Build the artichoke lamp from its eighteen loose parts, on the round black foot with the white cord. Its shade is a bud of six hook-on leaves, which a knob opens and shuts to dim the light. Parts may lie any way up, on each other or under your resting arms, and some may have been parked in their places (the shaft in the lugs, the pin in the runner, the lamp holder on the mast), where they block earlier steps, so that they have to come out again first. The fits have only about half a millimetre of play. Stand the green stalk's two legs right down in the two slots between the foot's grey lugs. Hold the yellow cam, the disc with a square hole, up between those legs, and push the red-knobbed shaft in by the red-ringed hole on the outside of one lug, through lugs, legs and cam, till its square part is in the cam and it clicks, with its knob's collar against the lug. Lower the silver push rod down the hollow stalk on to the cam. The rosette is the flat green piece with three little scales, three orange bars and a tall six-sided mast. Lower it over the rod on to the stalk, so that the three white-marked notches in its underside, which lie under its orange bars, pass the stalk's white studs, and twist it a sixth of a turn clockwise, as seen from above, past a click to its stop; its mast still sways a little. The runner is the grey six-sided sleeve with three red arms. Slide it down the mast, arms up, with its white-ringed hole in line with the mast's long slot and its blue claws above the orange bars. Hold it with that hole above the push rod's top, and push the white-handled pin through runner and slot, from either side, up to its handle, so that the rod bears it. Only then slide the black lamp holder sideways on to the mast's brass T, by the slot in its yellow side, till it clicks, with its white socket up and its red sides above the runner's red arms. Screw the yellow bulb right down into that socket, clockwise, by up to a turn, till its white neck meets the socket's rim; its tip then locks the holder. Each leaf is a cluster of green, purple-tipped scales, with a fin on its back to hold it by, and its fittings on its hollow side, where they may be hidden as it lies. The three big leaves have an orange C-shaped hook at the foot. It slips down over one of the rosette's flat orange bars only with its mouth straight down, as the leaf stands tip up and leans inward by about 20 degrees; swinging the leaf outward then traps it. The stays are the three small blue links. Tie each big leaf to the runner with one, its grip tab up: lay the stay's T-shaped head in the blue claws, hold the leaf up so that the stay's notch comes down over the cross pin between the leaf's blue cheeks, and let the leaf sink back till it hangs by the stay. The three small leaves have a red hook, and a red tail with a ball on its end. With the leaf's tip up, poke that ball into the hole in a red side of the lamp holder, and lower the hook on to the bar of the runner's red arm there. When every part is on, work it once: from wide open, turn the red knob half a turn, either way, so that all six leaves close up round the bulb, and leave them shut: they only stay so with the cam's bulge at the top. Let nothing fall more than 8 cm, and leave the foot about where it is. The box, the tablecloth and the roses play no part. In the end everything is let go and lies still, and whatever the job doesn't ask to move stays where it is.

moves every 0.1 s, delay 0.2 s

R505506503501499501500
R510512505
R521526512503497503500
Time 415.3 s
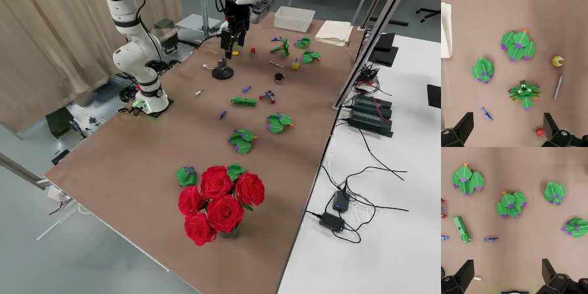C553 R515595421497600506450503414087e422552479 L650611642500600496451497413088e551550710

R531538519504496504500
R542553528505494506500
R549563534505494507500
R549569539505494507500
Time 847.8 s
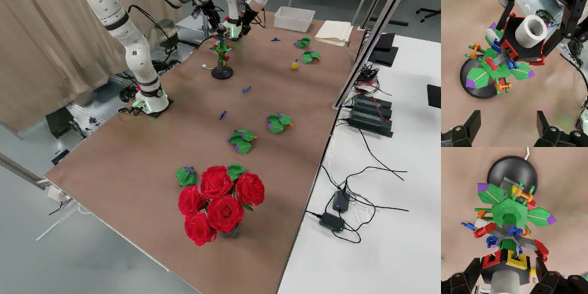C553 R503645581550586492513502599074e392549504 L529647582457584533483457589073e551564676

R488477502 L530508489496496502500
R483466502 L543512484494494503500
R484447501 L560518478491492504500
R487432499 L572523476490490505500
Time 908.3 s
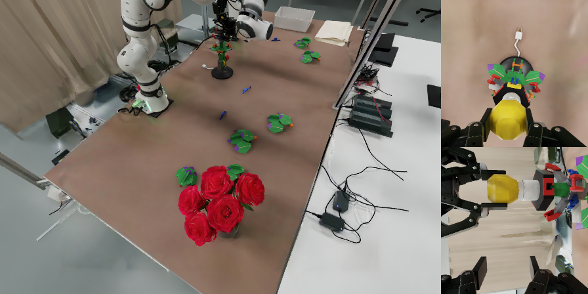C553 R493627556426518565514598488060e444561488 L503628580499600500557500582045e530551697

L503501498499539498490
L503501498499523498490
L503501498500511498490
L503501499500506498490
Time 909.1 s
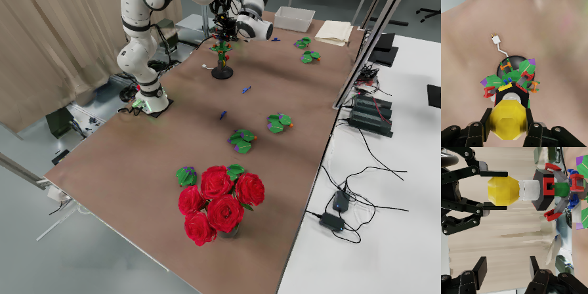C553 R493627556426518565514598488060e444561488 L503628580499600500588501548045e530551697

L503501499500504498490
L503501499500503498490
L503501499500503498490
L503501499
L503501499
L503501499
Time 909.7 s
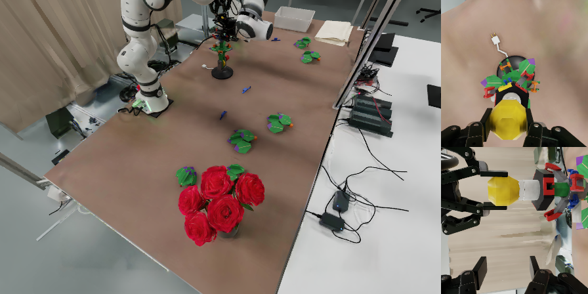C553 R493627556426518565514598488060e444561488 L503628580499600500588501547045e530551697

L503501499
L502501499
hold
hold
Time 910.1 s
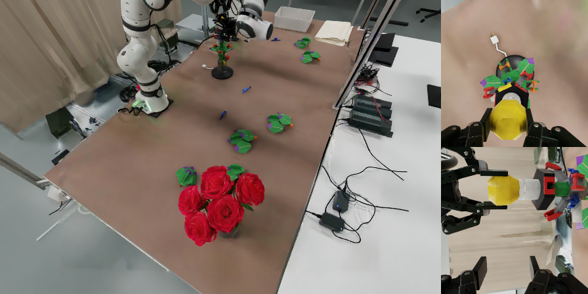C553 R493627556426518565514598488060e444561488 L504628580500600500589500546045e530551697

hold
hold
hold
hold
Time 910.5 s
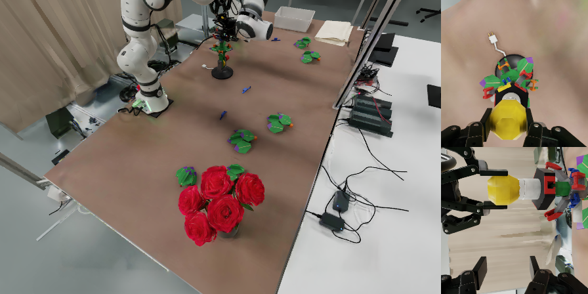C553 R493627556426518565514598488060e444561488 L504628580501600500589499545045e530551697

hold
L501501499498514500490
L501501499496528499490
L501501500496538499490
L501501501498540497490
L501501502499528498490
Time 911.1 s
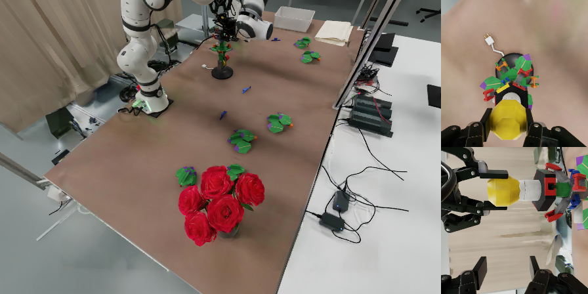C553 R493627556426518565514598488060e444561488 L504628580501600498597499524045e530551698

L501501501498517500490
L499496498500517497490
L501501500499519501490
L502501500499530502490e600523472
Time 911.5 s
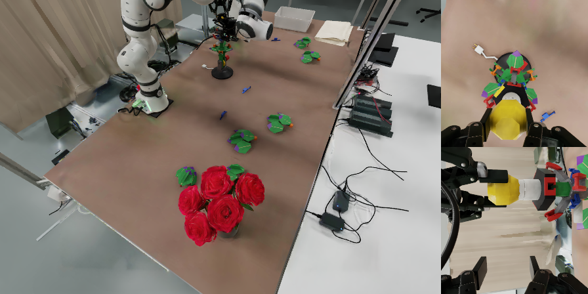C553 R493627556426518565514598488060e444561488 L503628580504600497600496500045e531551698

L504501500500528503490e599523472
L505500500501525506490e597523473
L504499500501521509490e593522476
L504499500501517511490e585520482
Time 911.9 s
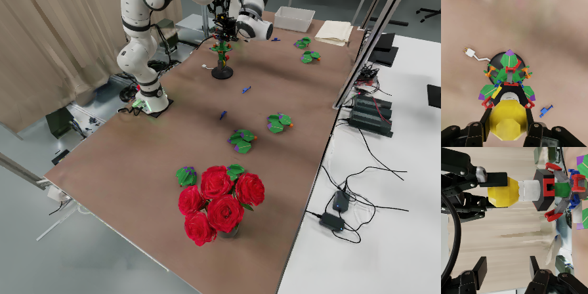C553 R493627556426518565514598488060e444561488 L503629580511599497599488489045e536552696

L504499501500512512490e570517488
L503499501500507511490
L500499501500503507490
L498499501500502503490
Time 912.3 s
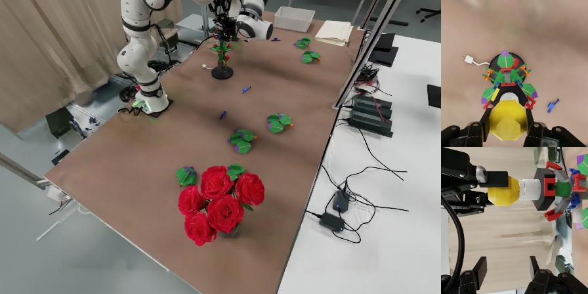C553 R493627556426518565514598488060e444561488 L505629580504600496597495476045e550555692

L497499502
L498499502
L498499502
L499499502
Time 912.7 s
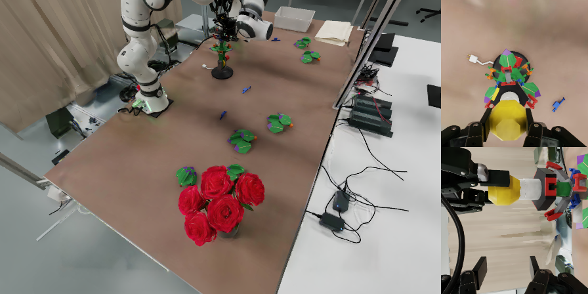C553 R493627556426518565514598488060e444561488 L504629580502600496597497474045e554557691

L499499502
L499499502
L499499502
L499499502
L499499502
L499499502
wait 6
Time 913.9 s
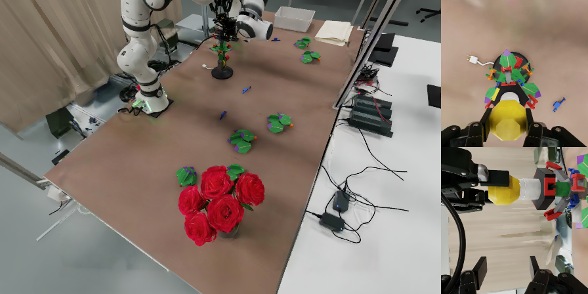C553 R493627556426518565514598488060e444561488 L504629580502600496597497474045e555557691

L500500500500512502490
L500501500501524502490
L500501500501522503490e570557457
L498501497502515506490e557551462
L499501493502507508490
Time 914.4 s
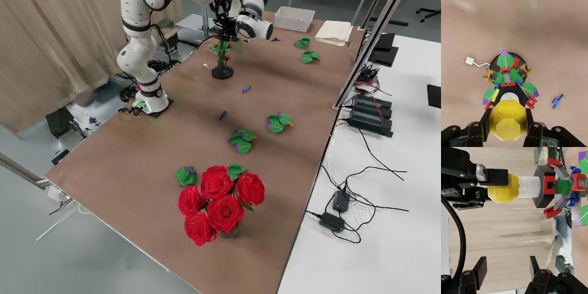C553 R493627556426518565514598488060e444561488 L505629582506600495591493458045e564563687

L498501493502503505490
L497501495
L496501496
L496501496
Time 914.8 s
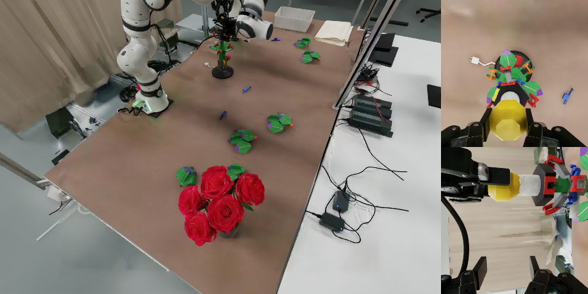C553 R493627556426518565514598488060e444561488 L505629581498600497589500455045e573571682

L496501496
L497501495
L497501495
L497501495
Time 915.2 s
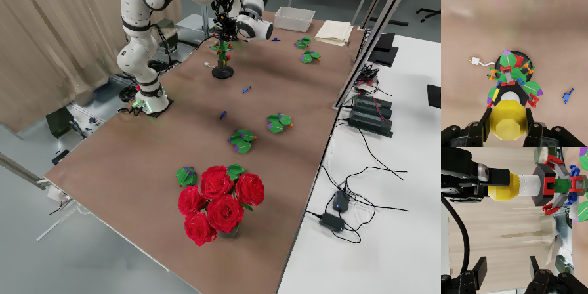C553 R493627556426518565514598488060e444561488 L505629581499600496589500454045e573571682

L498501495
L498501495
L499501495
L499501495
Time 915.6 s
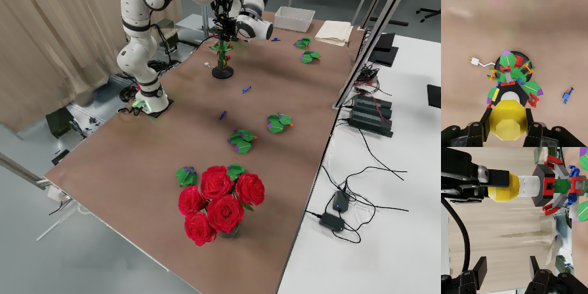C553 R493627556426518565514598488060e444561488 L504629581500600497589499454045e573571681

L499501495
L499501495
L499501495
L499501496
L499501496
L500501496
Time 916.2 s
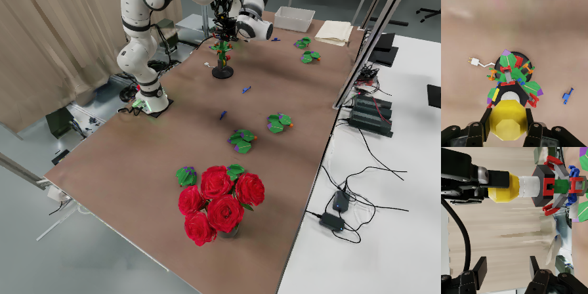C553 R493627556426518565514598488060e444561488 L504629581500600497589499454045e572571681

L500501496
L500501496
L500501496
L500501496
L500501497
L500501497
L499501497
L499501497
L499501497
L500501497
L500501498
L499501498
L499501498
L499501498
L499501498
L500501499
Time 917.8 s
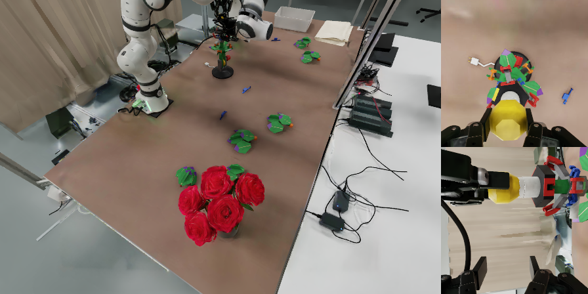C553 R493627556426518565514598488060e444561488 L504629580501600497589498454045e572572680

L500500499
Le507510493
Le507510493
hold
L498500503
L498500503
L498500503
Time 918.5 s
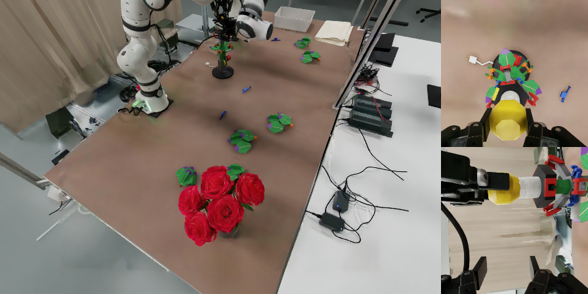C553 R493627556426518565514598488060e444561488 L505629579501600496588497453045e573572679

L498500503
L498500504
L497500504
L497500504
L497500504
L498500504
L498500504
L498500504501499501518
L498500504501499501518
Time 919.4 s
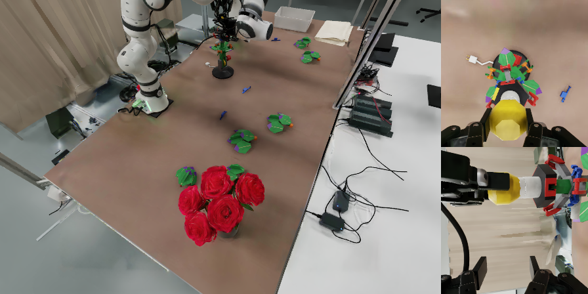C553 R493627556426518565514598488060e444561488 L505629579501600496588497453045e573573679

L498500504501499501518
L498500504501499501512
L499499505
L501498505
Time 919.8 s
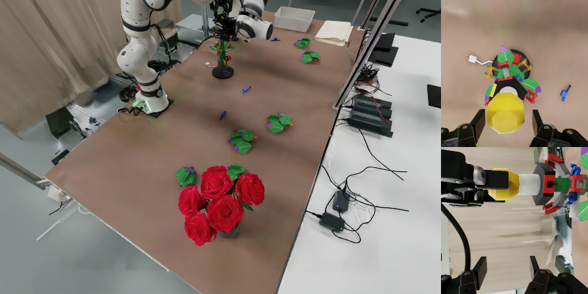C553 R493627556426518565514598488060e444561488 L504629579501600496588497452063e573573678

L502497505
L502497505
L502496505
L502496505
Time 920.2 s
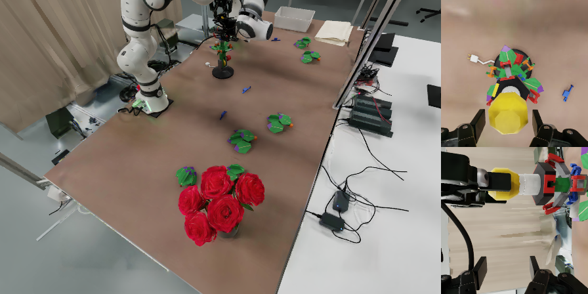C553 R493627556426518565514598488060e444561488 L504630579500600496588498453063e573574678

L502497505
L502497505
L503497505
L503497505
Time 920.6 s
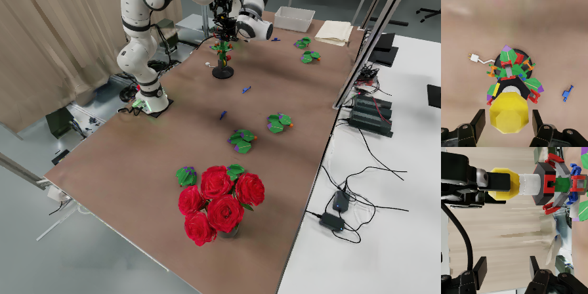C553 R493627556426518565514598488060e444561488 L504629579500600496588498453063e573574678

L503497505
L503497505
L503497505
L502497504
L502498503
L502499502
L501500502
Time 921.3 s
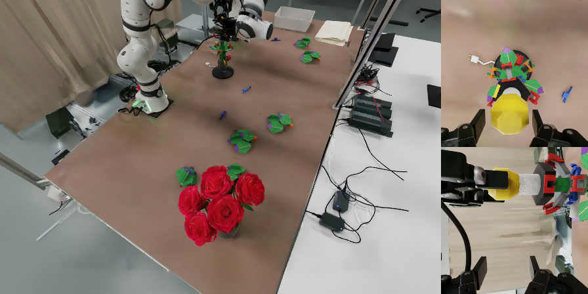C553 R493627556426518565514598488060e444561488 L504629580501600497588498453063e574574678

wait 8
L499501501
L498500503
L496499504501501500500
L494498505501502500500e506513490
L493497505e508518486
L492497502500503501500
L491498499
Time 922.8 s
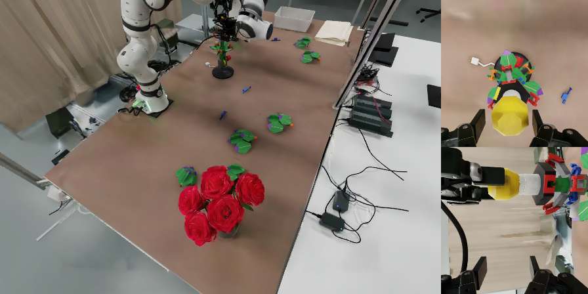C553 R493627556426518565514598488060e444561488 L504627582502600497588497453063e574574678

L493500496
L495500496e506523481
L496499495e506525479
L494498495
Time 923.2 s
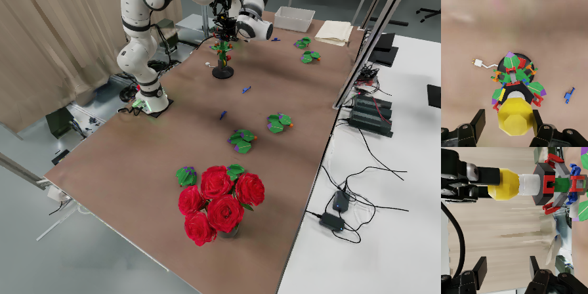C553 R493627556426518565514598488060e444561488 L504626583502600497587497451063e577578675

L493500494
L496501492
L499501492499499500500e502521482
L500500491e501522482
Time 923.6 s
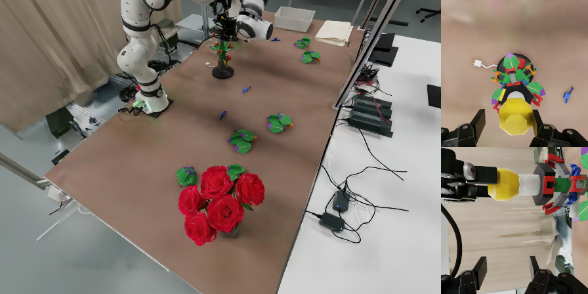C553 R493627556426518565514598488060e444561488 L504626583501600497587498451063e578583673

L498501492500498501500
L498504491501498502500
L503488497501498502500
L509469505e500507494
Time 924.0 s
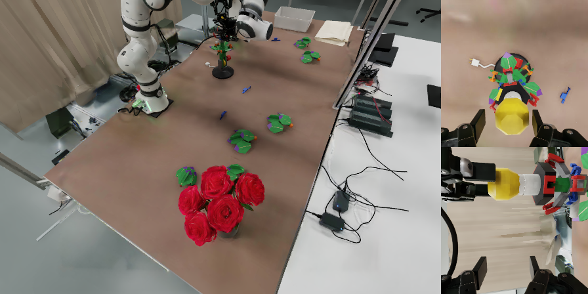C553 R493627556426518565514598488060e444561488 L505625582501600497588498453063e579585671

L521452522500499501500e508503505
L531442535500500502500
L541447547500499502500
L548455556
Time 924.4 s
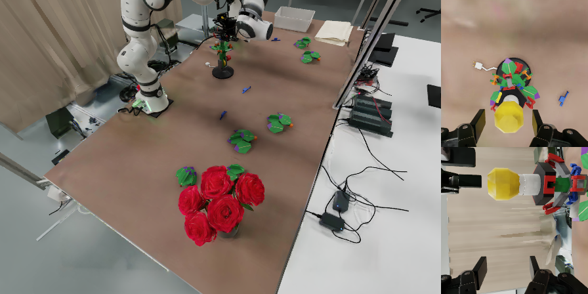C553 R493627556426518565514598488060e444561488 L510614588500600498589499454063e582586673

L537481554503488503500e534514529
L524505550505477504500e533521525
L501540522510464508500
L485566497513457512500
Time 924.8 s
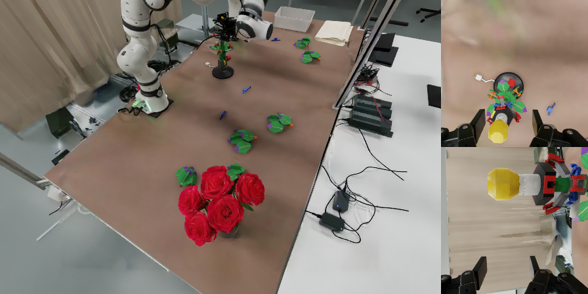C553 R493627556426518565514598488060e444561488 L526600604499600499594500465063e589587682

L484578478515452515500
L489582471516449517500
L503576470515447516500
L516568472514446516500
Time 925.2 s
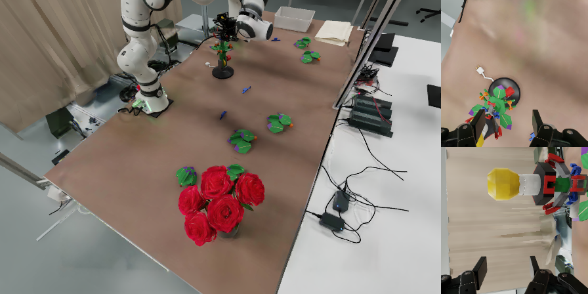C553 R493627556426518565514598488060e444561488 L526622600485598509597512523063e597596685

L531561474513446514500
L540557475512445513500
L551554478511445512500
L557553479510445510500e522519545
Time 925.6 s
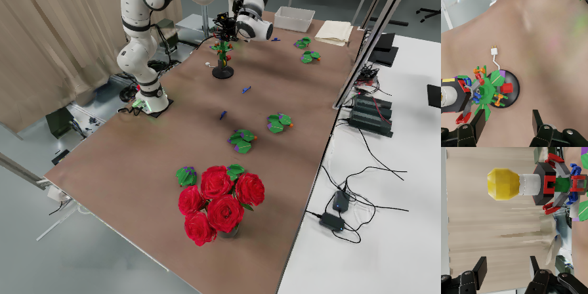C553 R493627556426518565514598488060e444561488 L537641591466594509565516574063e604606691

L538537486506462507500e514510533
L517522493503479503500
L497509497501492500500
L487504497
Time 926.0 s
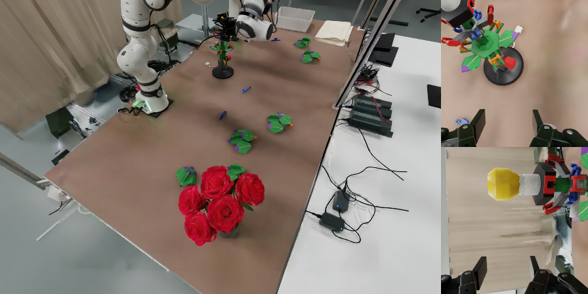C553 R493627556426518565514598488060e444561488 L552651587457590500531514594063e609611699

L485503496
L489503496
L492503496
L494503496
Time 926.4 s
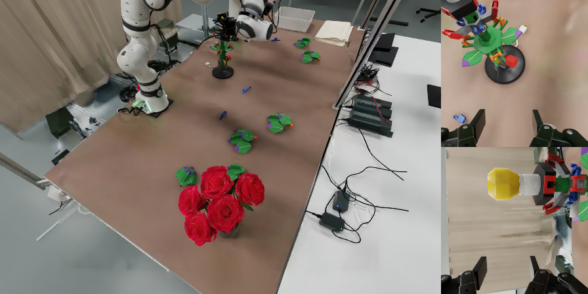C553 R493627556426518565514598488060e444561488 L550651587457590500529514595063e610612701

L495503496
L496503497
L498504498
L500504498
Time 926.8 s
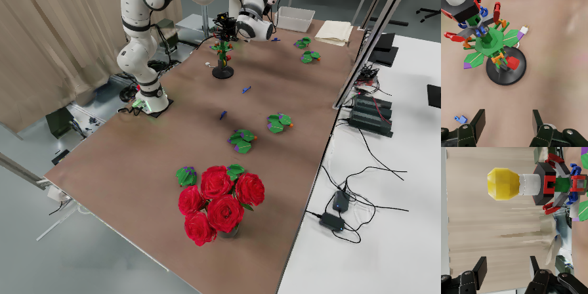C553 R493627556426518565514598488060e444561488 L549651586456590500529514595063e609611700

L502503499
L502502499
L502502500
L502502500
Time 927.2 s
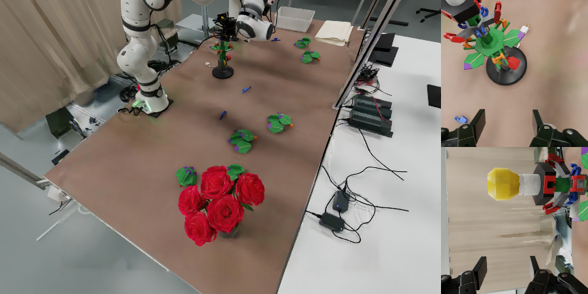C553 R493627556426518565514598488060e444561488 L548651586458591500529514595063e609611700

L502502500
L502502500
L502502500
L502502499
L502501500
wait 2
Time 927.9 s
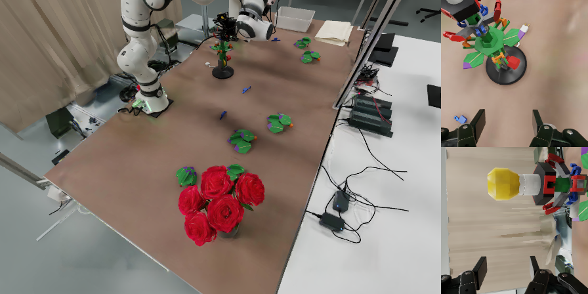C553 R493627556426518565514598488060e444561488 L549652586458591500529514595063e609610700

hold
L527512496503484502468
L552525493505468505469
L577534494506458506470
L590537499505454506487e511509552
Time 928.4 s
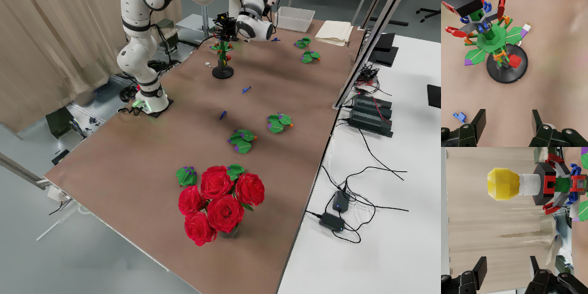C553 R493627556426518565514598488060e444561488 L556656584457590495511510599037e610611705

L591533506504454506500e508508555
L586530510504455505500
L581526516504457504500
L578523518504459503500
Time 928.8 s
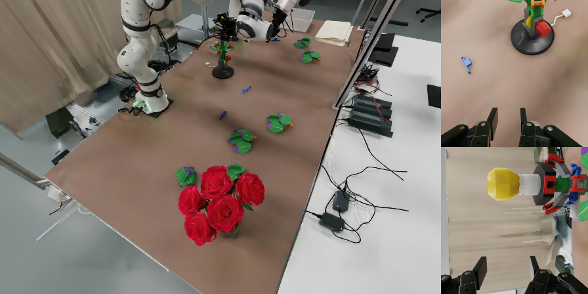C553 R493627556426518565514598488060e444561488 L583665584457588480467505594031e612613717

L576521522504460502500
L576519526503461502500
L575517531502462502500
L575516536502463501500e489489541
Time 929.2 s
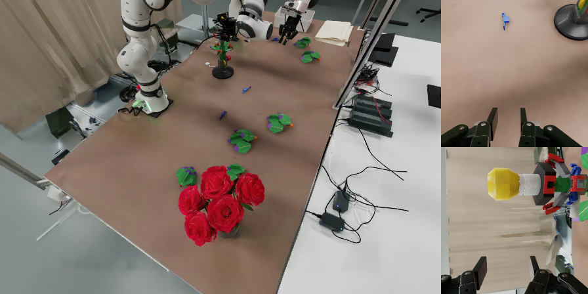C553 R493627556426518565514598488060e444561488 L609672590465587466429499571031e612614732

L574514542502464501500e487486541
L573513546503465500500
L570510551503466499500
L567508552502466499500
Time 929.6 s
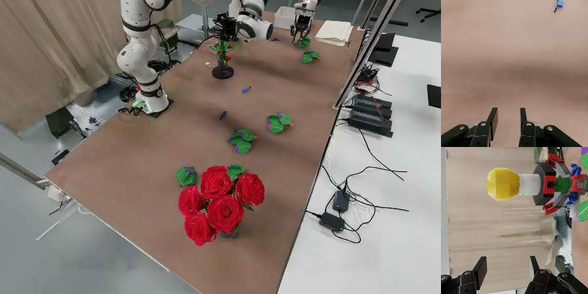C553 R493627556426518565514598488060e444561488 L635677602478587455407496538031e609613745

L563506555502467498500
L561505558501467498500
L558504561501468498500
L556503564500468499500e477476527
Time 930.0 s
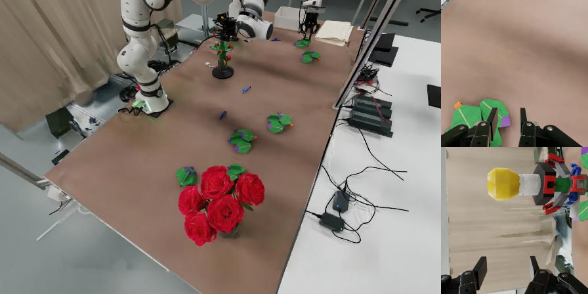C553 R493627556426518565514598488060e444561488 L661680622498587451400497497031e603608757

L552504567500467498500e475473524
L550506570501465498500
L531516550501466497500
L513524528501469498500
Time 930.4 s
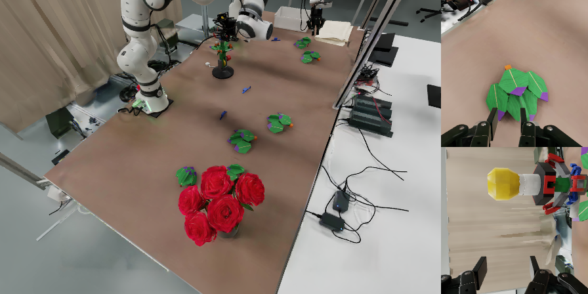C553 R493627556426518565514598488060e444561488 L679681641515586452406497466031e598604764

L485530491501480499500
L467532465501490500500
L461528453502497500500
L462525452e515484462
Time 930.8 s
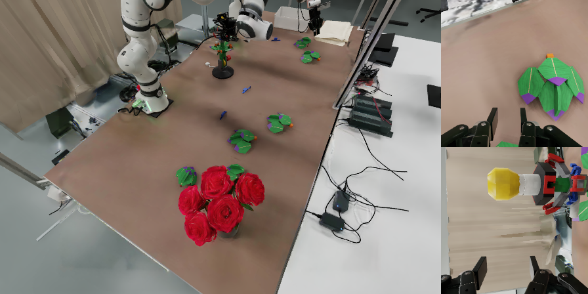C553 R493627556426518565514598488060e444561488 L681689647528586457418498443031e595599764

L468519461e512484466
L474515471502500498500
L481510481502500497500
L484507486502500497500
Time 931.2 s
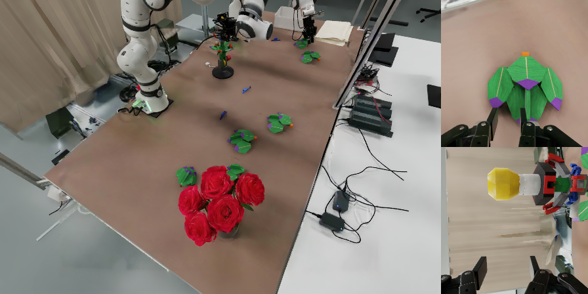C553 R493627556426518565514598488060e444561488 L670696634527586457418497442031e599597757

L489504491
L492502493
L495501494
L496500494
